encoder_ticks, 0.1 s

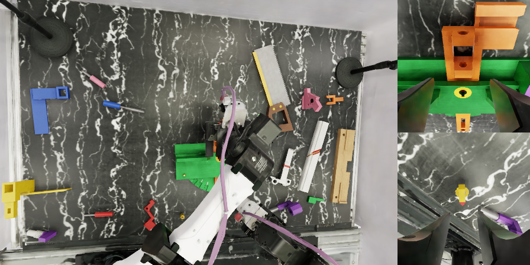R joints 49 79 57 -57 0 -1, 152 -129 89, 12 13 -98, 77 -64 1, 36. L joints -39 146 142 -78 -7 -42, 381 -12 58, 18 0 -98, 5 -100 1, 71. Camera 458 179 723, -6 -18 -98, 2 -98 18
2606,2951,2694,1400,2051,2039,36,1599,3707,3662,1160,1963,1574,71

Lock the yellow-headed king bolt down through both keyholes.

2607,2957,2684,1414,2050,2039,35,1599,3707,3662,1160,1963,1574,72
